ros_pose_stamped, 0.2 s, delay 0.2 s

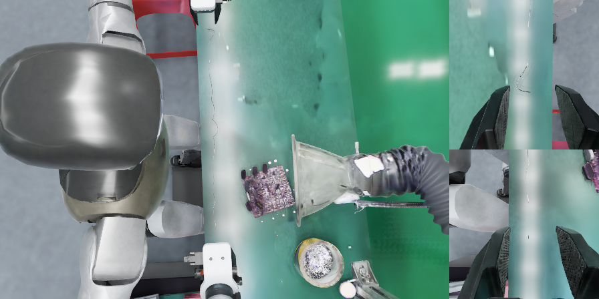R 126 -178 62, -1 58 -82, 100 1 -1, 38. L 125 330 61, 0 -42 -91, -100 1 0, 37. Camera 147 -83 741, 1 16 -99, 100 -5 0
right_pose: {position: {x: 0.1257, y: -0.1779, z: 0.0624}, orientation: {x: -0.673, y: -0.675, z: -0.209, w: 0.218}}
right_gripper: {position: 0.0376}
left_pose: {position: {x: 0.1255, y: 0.3301, z: 0.0611}, orientation: {x: 0.686, y: -0.694, z: 0.154, w: 0.153}}
left_gripper: {position: 0.0367}

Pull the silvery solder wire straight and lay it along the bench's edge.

finished: true
